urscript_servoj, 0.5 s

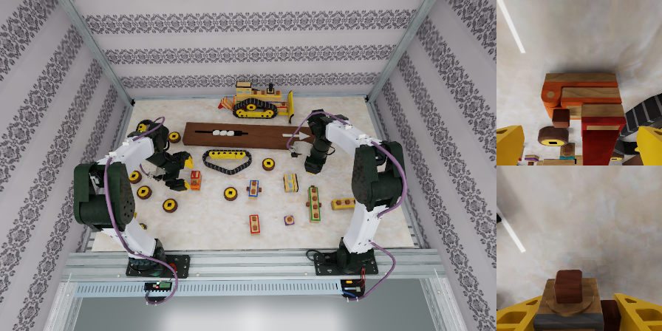R joints 9 112 80 -58 -1 -59, 354 -242 41, 0 1 -100, 94 -35 0, 42. L joints 2 99 66 -56 27 -88, 300 229 64, -1 -44 -90, 100 -4 1, 77. Camera -102 2 848, 49 1 -87, -1 -100 -1
servoj([0.1607, 1.9498, 1.4043, -1.0177, -0.0104, -1.0362]) # right
rq_move(139) # right
servoj([0.0415, 1.7349, 1.1442, -0.9771, 0.4630, -1.5354]) # left
rq_move(44) # left

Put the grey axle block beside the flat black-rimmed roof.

servoj([0.1675, 1.9719, 1.3477, -0.9349, -0.0004, -1.0657]) # right
rq_move(255) # right
rq_move(43) # left
